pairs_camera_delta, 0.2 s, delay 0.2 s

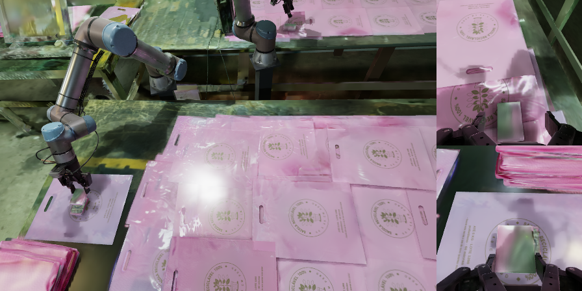R -606 200 1122, 7 85 52, -99 1 13, 61. L 481 -866 1672, 50 59 63, -30 80 -51, 87. Camera 1051, -10 -56 -82

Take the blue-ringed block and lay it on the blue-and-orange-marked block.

R: position x=-29 y=+31 z=+21 rotation rx=+0.0 ry=+0.4 rz=+0.7 grip=-40 | L: position x=-42 y=+8 z=+44 rotation rx=-0.2 ry=-2.7 rz=-3.1 grip=+1
